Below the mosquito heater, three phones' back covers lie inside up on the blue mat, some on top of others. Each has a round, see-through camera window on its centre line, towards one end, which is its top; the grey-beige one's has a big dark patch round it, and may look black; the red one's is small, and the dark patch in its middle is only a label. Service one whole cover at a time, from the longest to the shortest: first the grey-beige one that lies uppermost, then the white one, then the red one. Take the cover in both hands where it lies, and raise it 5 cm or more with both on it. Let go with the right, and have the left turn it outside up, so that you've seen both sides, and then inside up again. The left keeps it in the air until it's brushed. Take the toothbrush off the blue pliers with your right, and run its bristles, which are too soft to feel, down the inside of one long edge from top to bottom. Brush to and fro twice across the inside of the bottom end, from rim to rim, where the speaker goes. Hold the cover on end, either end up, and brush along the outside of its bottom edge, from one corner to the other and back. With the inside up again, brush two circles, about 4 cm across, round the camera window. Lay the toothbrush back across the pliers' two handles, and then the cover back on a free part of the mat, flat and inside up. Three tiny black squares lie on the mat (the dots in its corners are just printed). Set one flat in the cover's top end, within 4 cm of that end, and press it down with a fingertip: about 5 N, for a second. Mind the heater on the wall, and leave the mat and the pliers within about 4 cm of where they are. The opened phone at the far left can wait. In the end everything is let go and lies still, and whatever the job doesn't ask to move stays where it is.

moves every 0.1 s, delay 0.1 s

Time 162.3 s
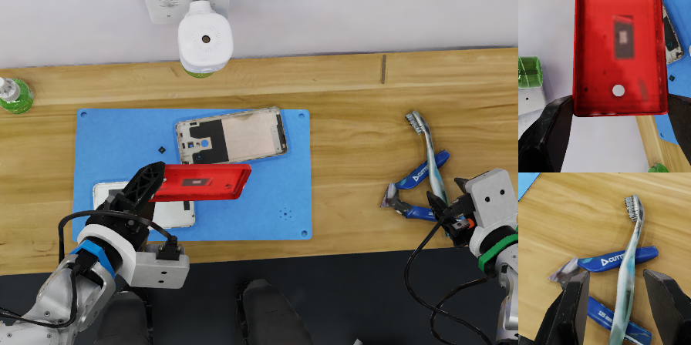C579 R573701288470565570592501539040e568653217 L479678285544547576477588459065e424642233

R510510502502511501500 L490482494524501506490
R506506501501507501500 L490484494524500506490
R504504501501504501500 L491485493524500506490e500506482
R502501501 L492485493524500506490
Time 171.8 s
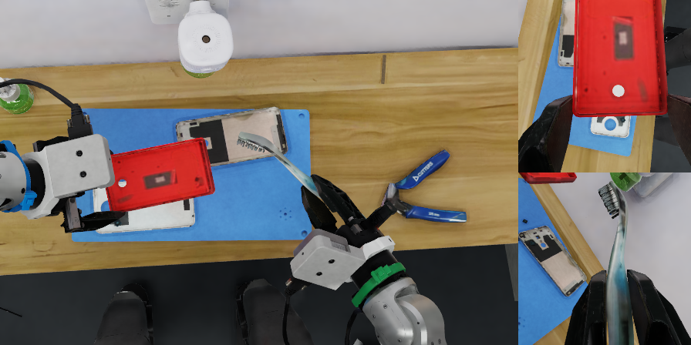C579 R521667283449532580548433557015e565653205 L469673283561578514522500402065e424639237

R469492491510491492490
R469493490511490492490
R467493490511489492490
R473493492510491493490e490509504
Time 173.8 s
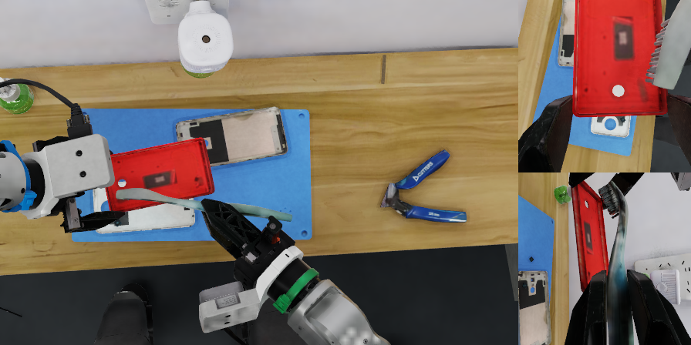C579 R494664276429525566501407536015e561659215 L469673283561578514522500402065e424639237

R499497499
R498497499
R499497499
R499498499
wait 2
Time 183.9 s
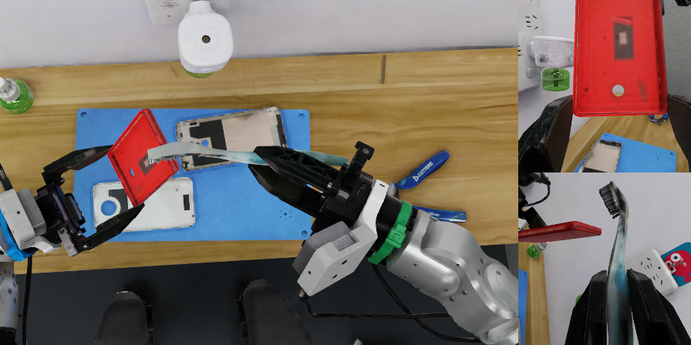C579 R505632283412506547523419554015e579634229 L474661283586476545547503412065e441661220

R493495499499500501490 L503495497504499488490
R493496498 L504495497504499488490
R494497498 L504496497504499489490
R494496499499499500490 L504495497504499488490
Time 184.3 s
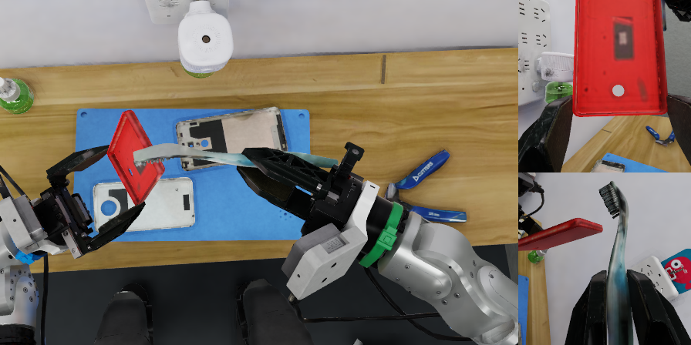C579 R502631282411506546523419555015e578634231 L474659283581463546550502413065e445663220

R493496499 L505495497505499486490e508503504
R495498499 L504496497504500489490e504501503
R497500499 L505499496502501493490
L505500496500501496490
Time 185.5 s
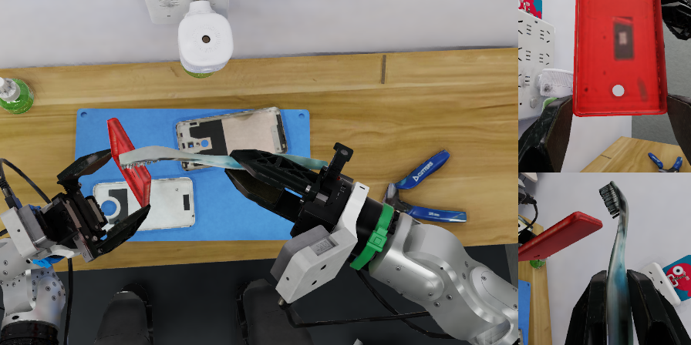C579 R500629281411506545523420556015e578634233 L475657282574449544551499414065e448664221

hold
hold
R501507498503500501490
R501515495506500501490
R501518495506500501490
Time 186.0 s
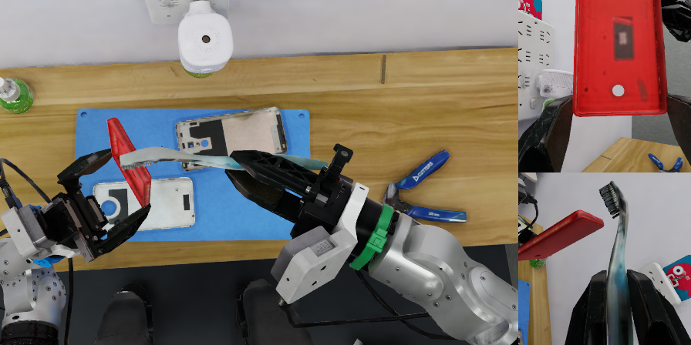C579 R500631281411505545523420555015e578635232 L475657282573449544551499414065e449664221

R500516496504500500490
R500511497
R500509498
R498505501 Le493497502
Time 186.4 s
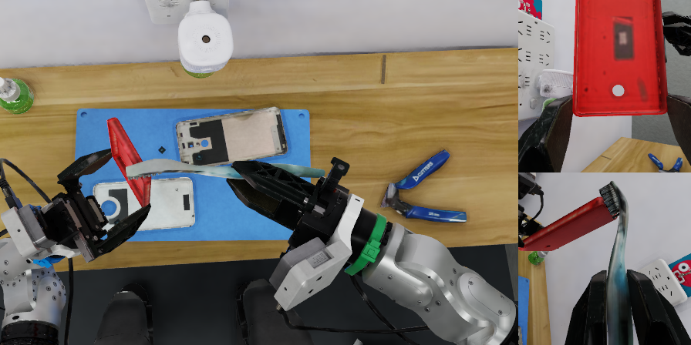C579 R500636280411503546523417551015e577638230 L475657282573449545551499414065e448664221

R497503503 Le492497502
R494501509
R491502514
R488503518 L498501501
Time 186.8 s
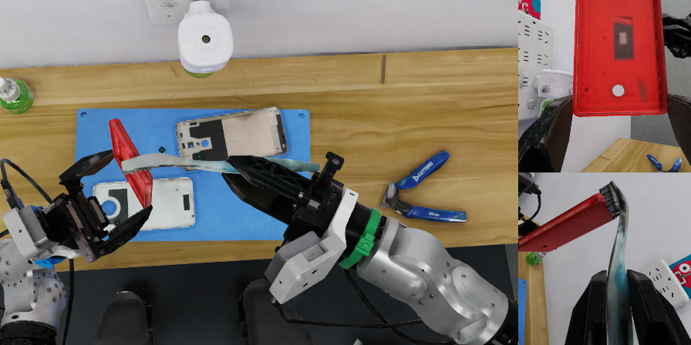C579 R499636282411502546524417551015e576640232 L476657282573448544551499414065e447664222

R488504520
R489505521
R489505520
R492504515
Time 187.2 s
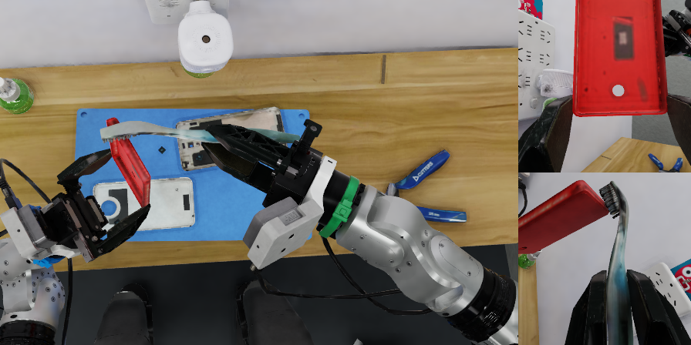C579 R494636289411502545524417551015e571643239 L475657282573449545551499414065e447664222

R494503510
R499502502 Le494497502
R502501497 Le493497502
R507500489
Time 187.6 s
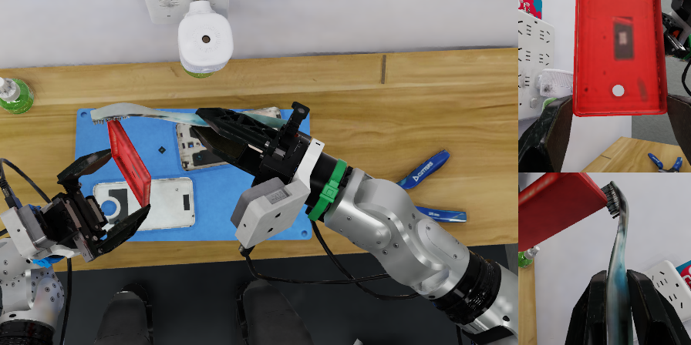C579 R492637292411503546524418552015e569643242 L475657282574449544551499414065e446663222

R509498483
R511495478
R511494476
R511494477
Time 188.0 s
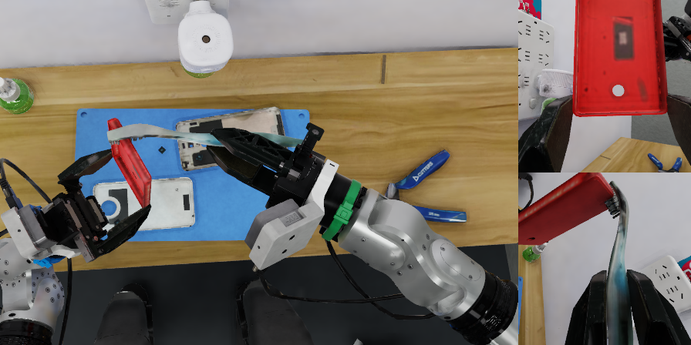C579 R496638287412505547523418552015e573642237 L475657282573449544551499414065e445663222

R510494478
R507494483
R504494487
R501491492
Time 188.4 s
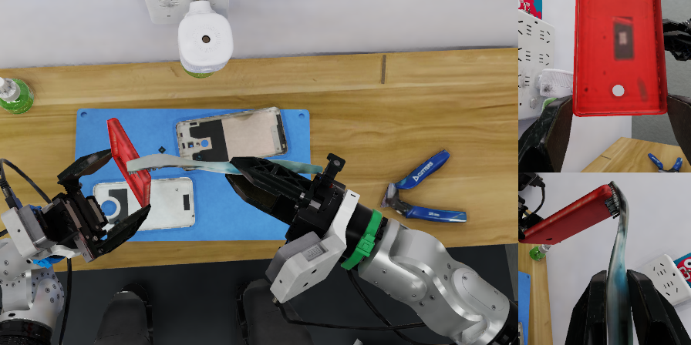C579 R500638281412504546523417551015e577639230 L475657282573449545551499414065e445663222

R500490495
R499482497 L500500500500500501490e494497502
R500475499 L500501500499500502490e492496501
R502484500 L499506500496501507490
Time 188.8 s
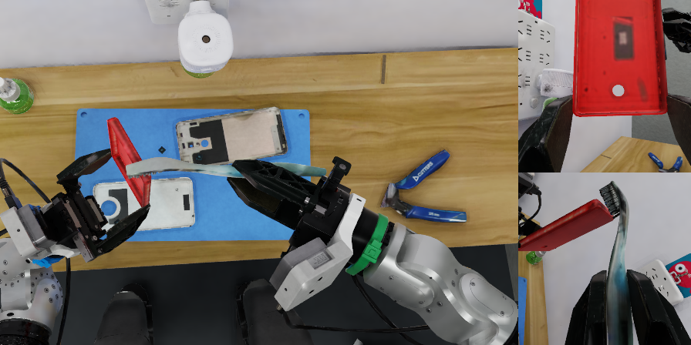C579 R500633280411503546523417550015e578637230 L475658282574450545551499414065e444662222

R505497503 L499511501492501512490
R510510507 L499516501490501518490
R514516511 L501518500489501520490
R515519512 L500518501489501521490
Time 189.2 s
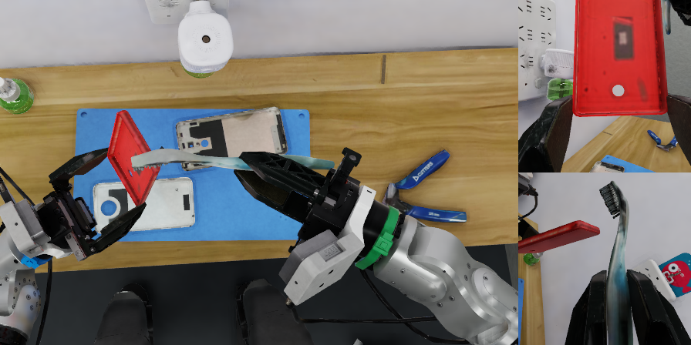C579 R503632282411503546524418551015e578636230 L474661283580465549552498415065e438659221

R514521511 L500518501488502521490
R513524510 L499518501488501521490
R512526509 L498519500488501521490
R507527505500502496490 L498518500489501521490
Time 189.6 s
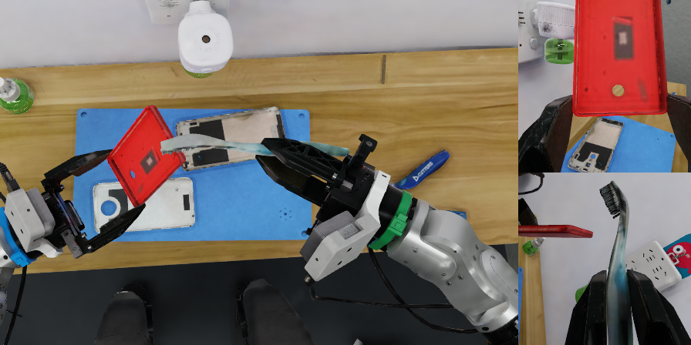C579 R507639286411502546525417551015e577639229 L473667284586493551551499414065e431653220

R503528501500505494490 L497518501489500521490
R497527497500509492490 L497518501488500522490
R493526495501511491490 L496519501488500522490
R488525492501512489490 L496518501489500521490
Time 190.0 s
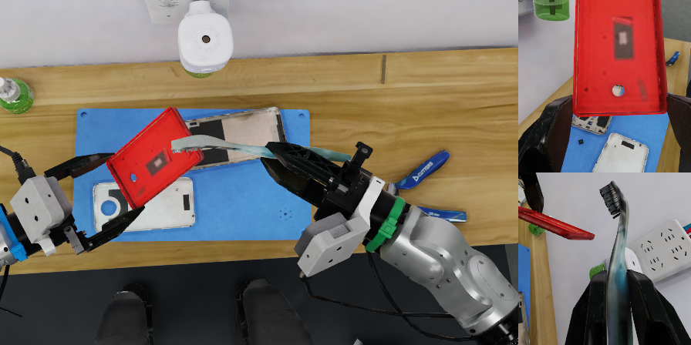C579 R508649287416509553522416550015e576642227 L472674284584523549550499414065e425647221

R485527491501513488490 L495519501489500521490
R482528489502514487490 L494518501489500522490
R482530488502514487490 L493519501488500522490
R483531488502513488490e473531489 L492519501488500522490
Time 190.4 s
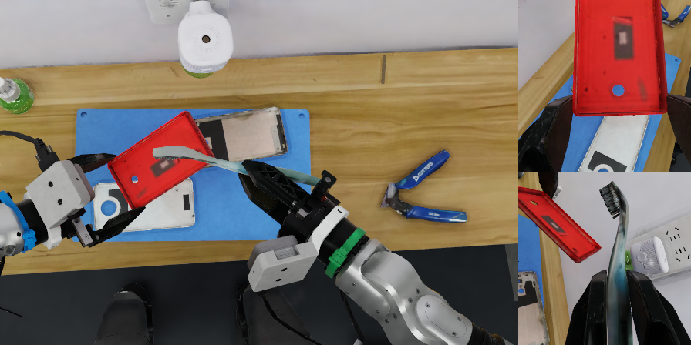C579 R503659285427520565517413546015e572648224 L472680285576549543550499413065e423642225

R484529489501510489490e473527489 L491517500489500520490
R488522491501507492490 L491514500492499516490
R492520493501504493490 L492511500495499513490
R493518493500502496490 L493508501497499510490
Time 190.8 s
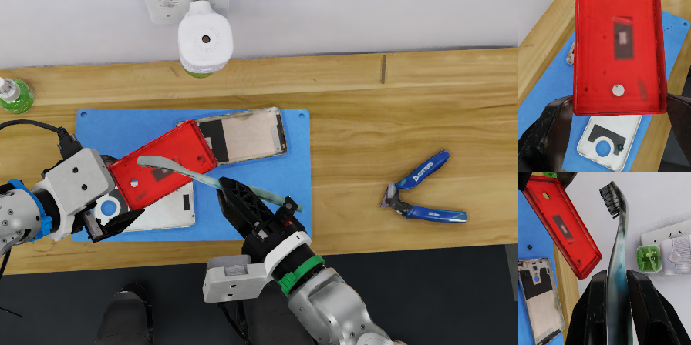C579 R498668282438527574513411543015e563657222 L470685285565568535549498413065e423640231

R493516493500502497490 L494505502498500508490
R494513493 L495504502498499507490
R495510494 L495502503499499506490
R494507494500500500490 L496501503499500505490
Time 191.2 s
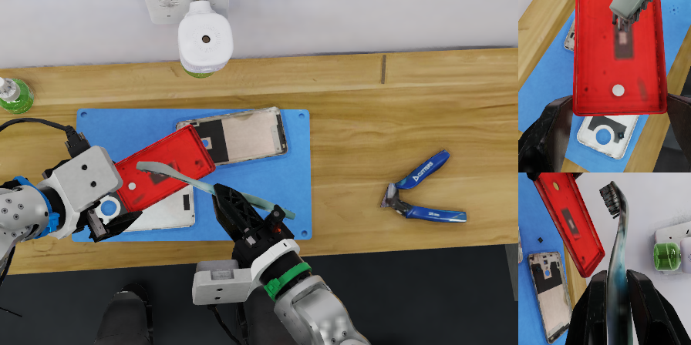C579 R497674282442530576510410543015e560659221 L470687284559574531549498413065e423640233

R494507494 L495500504501500504490
R495507494 L496500504501500503490
R496507495 L495500503
R495505494 L496499504
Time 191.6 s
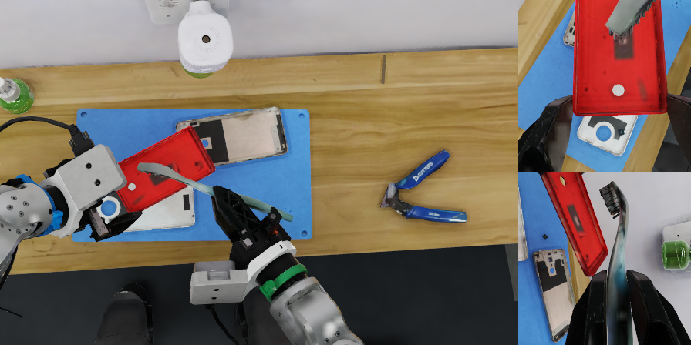C579 R497677282443530577509410542015e559660221 L470688284557577530549498413065e424640235

R494502494 L496498504
R495500494 L495498504
R495499494 L496498504
R495499494 L496498504
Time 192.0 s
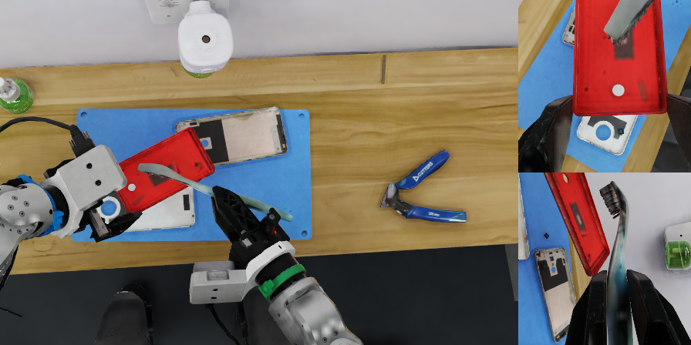C579 R496678282443530577509410542015e559660220 L469688284556577530549498413065e424640235

R495499494 L497498504
R496499495 L498498503
R497498497 L498499502
R498499498
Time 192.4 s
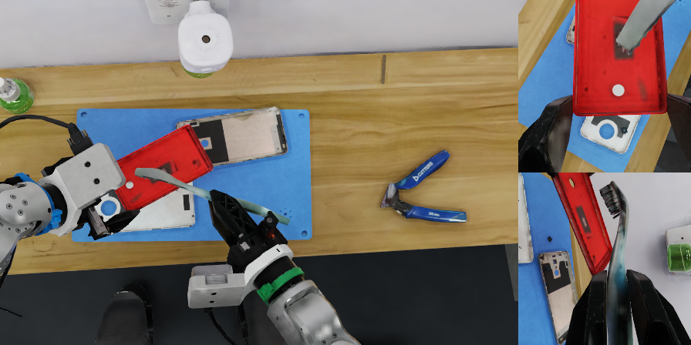C579 R496678281442530576509410543015e559660220 L469688285556577531549499413065e424640235

hold
hold
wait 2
R500506500499497498490
R500512499498494496490
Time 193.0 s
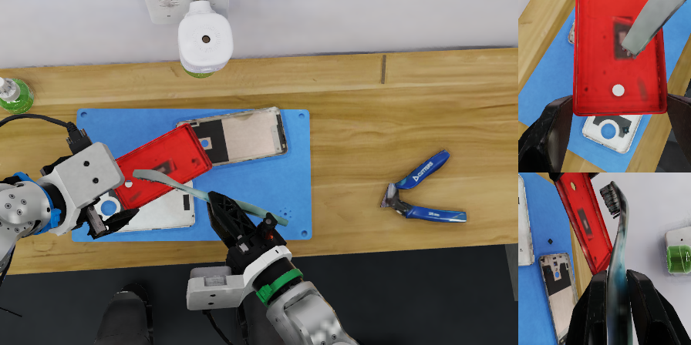C579 R495678280442530575510410543015e559660220 L469688285556577531549500413065e423640235

R500515499499494497490
R502516501500498498490
R502513502
R502512502
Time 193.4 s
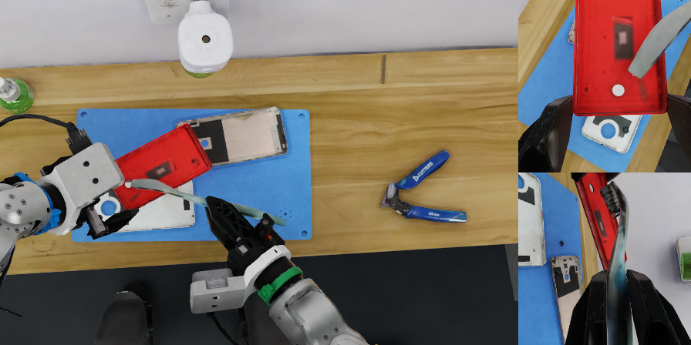C579 R495682279438532572505410544015e560659221 L469688285556577531549500413065e423640235

R501508501
R501507501
R500503507499500497490
R498500514499500495490
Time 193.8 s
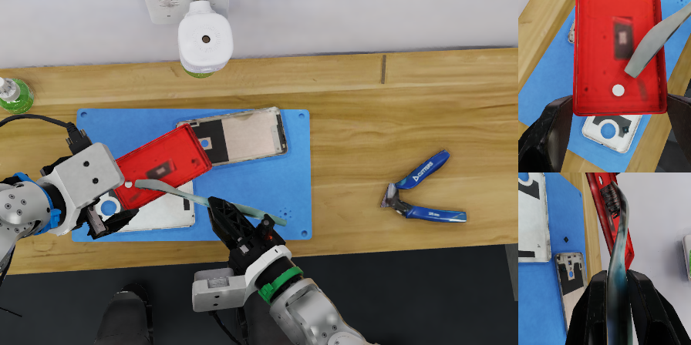C579 R495685280439532572505410544015e559660221 L469688285556577531549500413065e423640235

R494498517499500495490
R492499516499501496490
R489500511499501497490
R487499507
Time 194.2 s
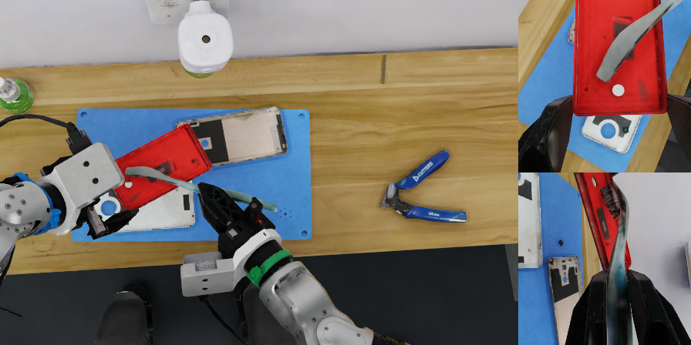C579 R492684284439535571502411546015e557661225 L469688285556577531549500413065e423640235

R487500501501501500490
R488500497502501501490
R491502492502501503490
R493504488502500504490
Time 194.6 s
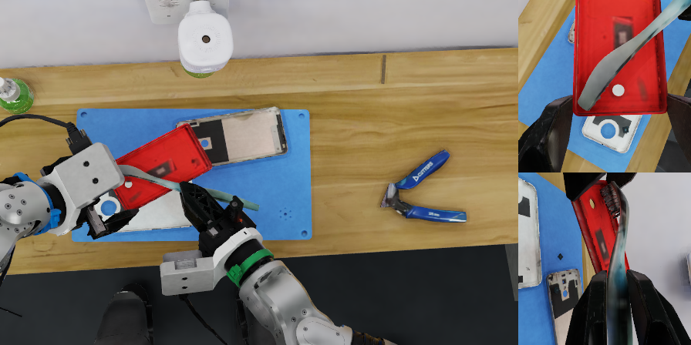C579 R486684283439534571504411546015e552662226 L469688285556577531549500413065e423640235

R498505486503500504490
R501504485503500504490
R506503486502500503490
R511502488502499502490
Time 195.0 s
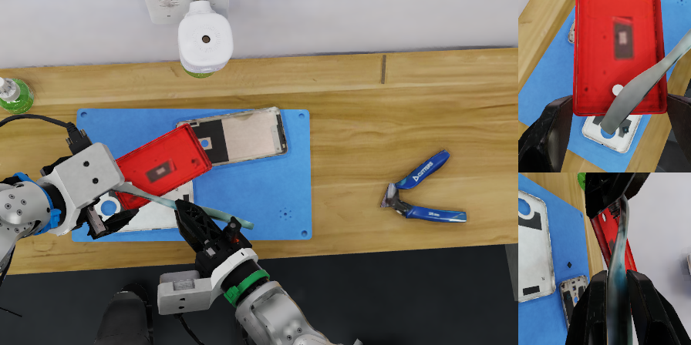C579 R486685278438530572510411545015e552663222 L469688285556577531549500413065e423640235

R514499492
R515498495
R515498502500500499490
R515499506500500497490
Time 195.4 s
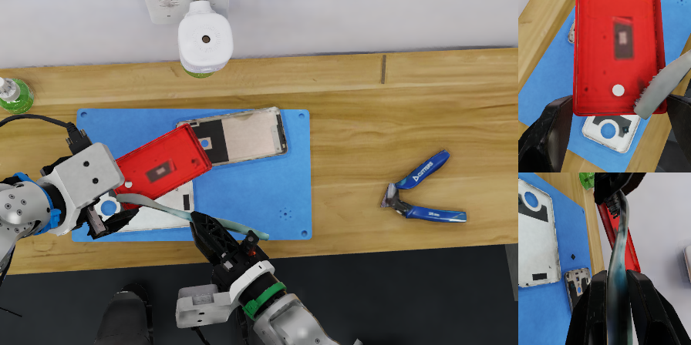C579 R491685275436528572510410543015e557661219 L469688285556577531549500413065e423640235

R513499512499501495490
R510499515499500494490
R504497519499501494490
R501497519499501494490
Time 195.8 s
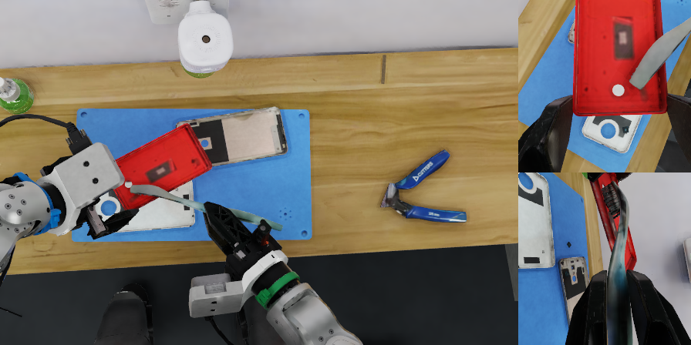C579 R494685279438532572505410544015e559660221 L469688285556577531549500413065e423640235

R497498518499501495490
R492497516499501496490
R489498512
R487499508500501498490
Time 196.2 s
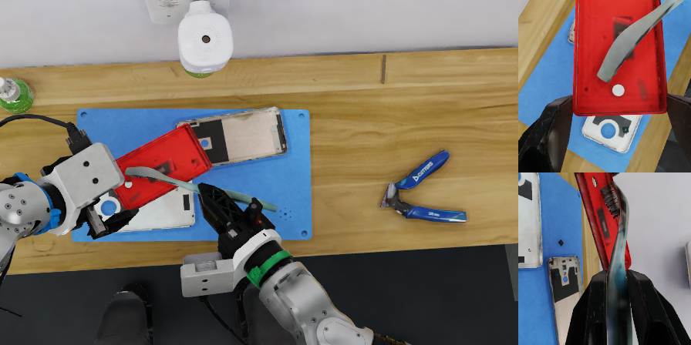C579 R492684284439535571502411546015e557661226 L469688285556577531549500413065e423640235

R487500501501500500490
R488501497502500501490
R491503492502501503490
R493504488502501504490
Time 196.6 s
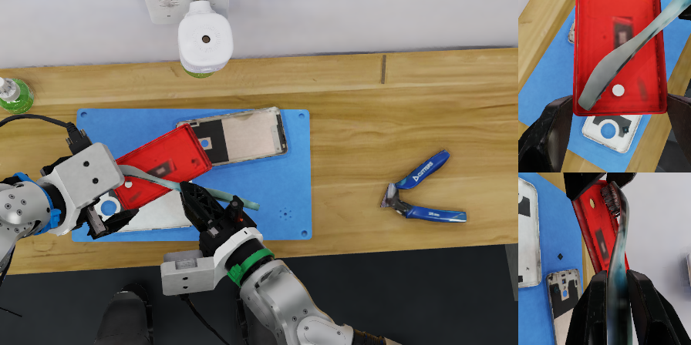C579 R486684283439534571504411546015e553662226 L469688285556577531549500413065e423640235

R498505486502500504490
R501503485503500504490
R507502486503500503490
R511503487502500502490
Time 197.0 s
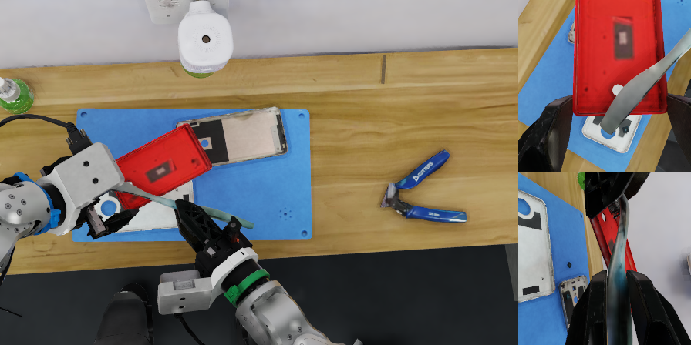C579 R486685278437530572510411545015e553663222 L469688285556577531549500413065e423640235

R514500492
R515498496
R515497502500499499490
R516499506500500497490
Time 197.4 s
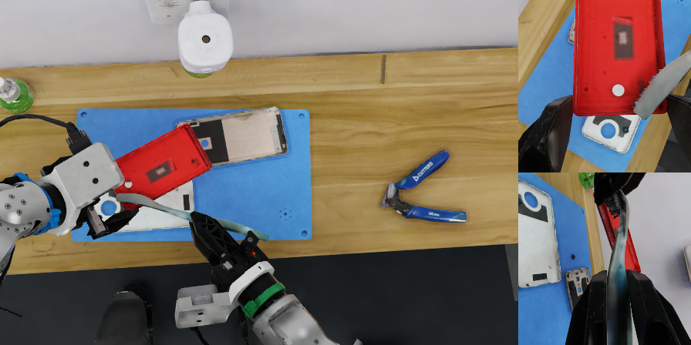C579 R491686275437528572510410543015e557661219 L469688285556577531549500413065e423640235

R512499511499500495490
R509499516499500495490
R504497519499500494490
R502497519499501494490
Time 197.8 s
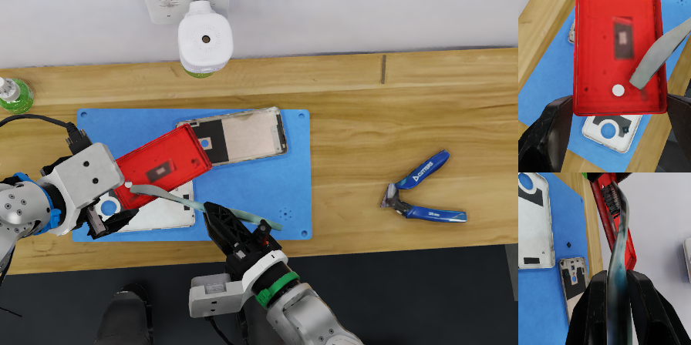C579 R494685279438531572505410544015e559660221 L469688285556577531549500413065e423640235

R496498518499501495490e490504511
R492498516499501496490
R495496512500501496490
R501494507501501496490
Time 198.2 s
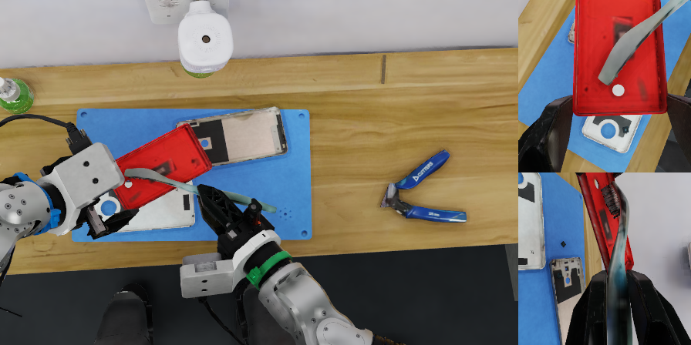C579 R492684283439536571502412547015e557661225 L469688285556577531549500413065e423640235

R503484504
R502473504
R502478504
R503488505
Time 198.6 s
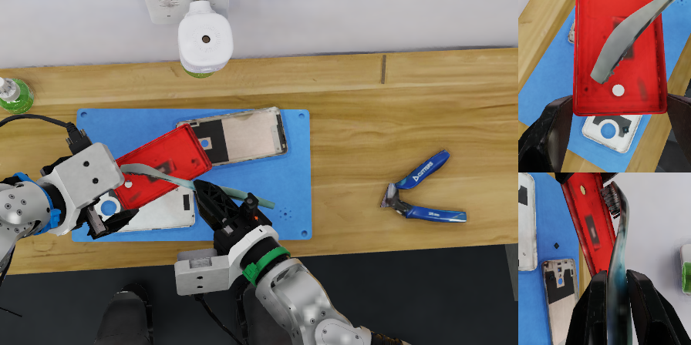C579 R491679284439537570501412547015e556661226 L469688285556577531549500413065e423640235

R503497504
R503498504
R503498504
R503498504
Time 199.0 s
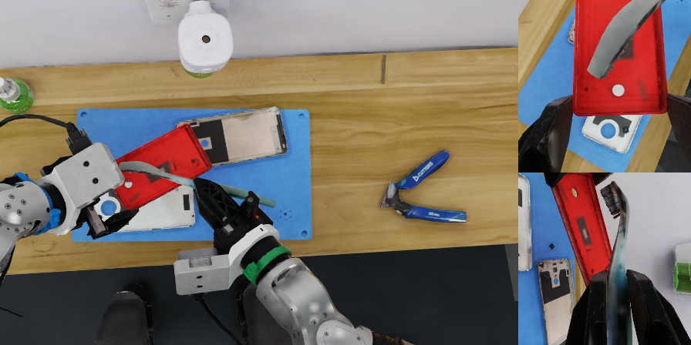C579 R491678284440537570501412547015e556661226 L469688285556577531549500413065e423640235

R502498504
R501498502
hold
hold
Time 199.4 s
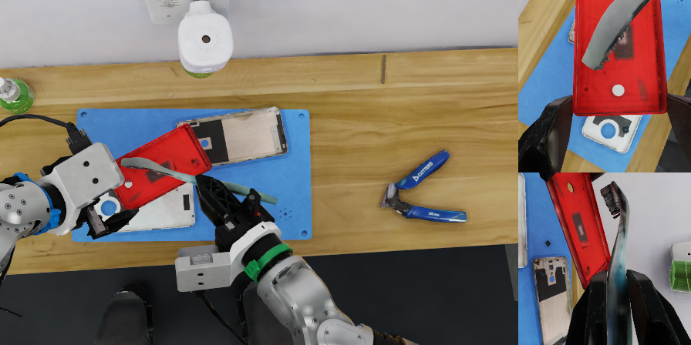C579 R492677285440537571500411546015e557661227 L469688285556577531549500413065e423640235

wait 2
R503501501498502502490
R507501501497505504490
R517502502493510508490
R525502502490514511490
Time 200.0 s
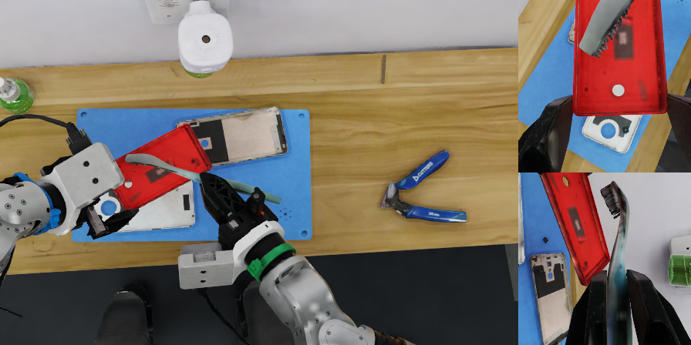C579 R494677285442537573503412547015e557660225 L469688285556577531549500413065e423640235

R534501503488516514490
R540500505488516514490
R527500503492511510490
R525498503494509509490
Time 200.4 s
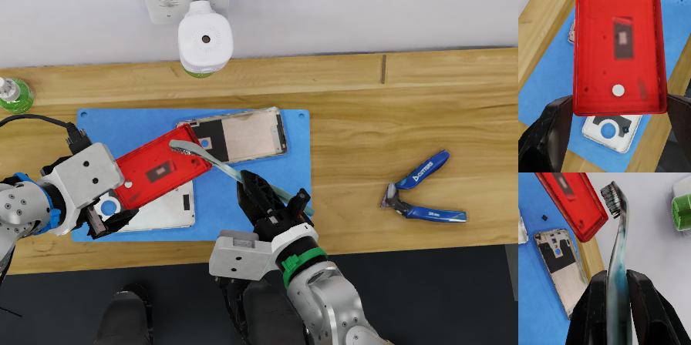C579 R505678287452539578524420555015e559660219 L469688285556577531549500413065e423640235

R531500503493511510490
R531501502492510509490
R532501504492510510490
R536502504492511510490
